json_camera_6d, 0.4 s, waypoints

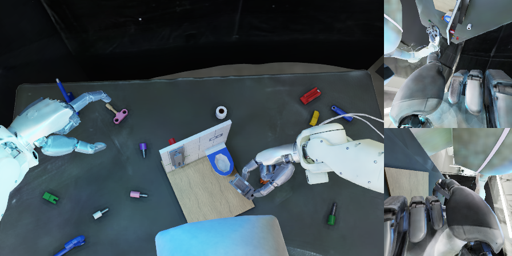R 155 162 875, -49 87 12, 41 34 -84, 18, tips -39 -83 195, -37 -108 196, -20 -77 98, -1 -80 91, 17 -86 81. L -197 -7 728, 70 13 70, 7 -99 10, 84, tips -59 53 199, -62 152 197, -20 75 101, 1 78 94, 18 84 83. Camera 1037, 0 -33 -94
{"right": {"position": [0.155, 0.162, 0.875], "rotation": [0.771, 0.363, 0.522, 0.410, 0.345, -0.845], "gripper": 0.018, "thumb": [-0.039, -0.083, 0.195], "index": [-0.037, -0.108, 0.196], "middle": [-0.020, -0.077, 0.098], "ring": [-0.001, -0.080, 0.091], "little": [0.017, -0.086, 0.081]}, "left": {"position": [-0.197, -0.007, 0.728], "rotation": [-0.708, 0.020, 0.706, 0.075, -0.992, 0.103], "gripper": 0.084, "thumb": [-0.059, 0.053, 0.199], "index": [-0.062, 0.152, 0.197], "middle": [-0.020, 0.075, 0.101], "ring": [0.001, 0.078, 0.094], "little": [0.018, 0.084, 0.083]}}

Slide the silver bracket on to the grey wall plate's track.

{"right": {"position": [0.155, 0.162, 0.875], "rotation": [0.771, 0.363, 0.522, 0.410, 0.344, -0.845], "gripper": 0.000, "thumb": [-0.039, -0.083, 0.195], "index": [-0.037, -0.108, 0.196], "middle": [-0.020, -0.077, 0.098], "ring": [-0.001, -0.080, 0.091], "little": [0.017, -0.086, 0.081]}, "left": {"position": [-0.092, -0.002, 0.729], "rotation": [-0.710, -0.206, 0.674, 0.321, -0.946, 0.049], "gripper": 0.067, "thumb": [-0.056, 0.060, 0.199], "index": [-0.057, 0.143, 0.199], "middle": [-0.020, 0.075, 0.101], "ring": [0.000, 0.078, 0.094], "little": [0.018, 0.084, 0.083]}}
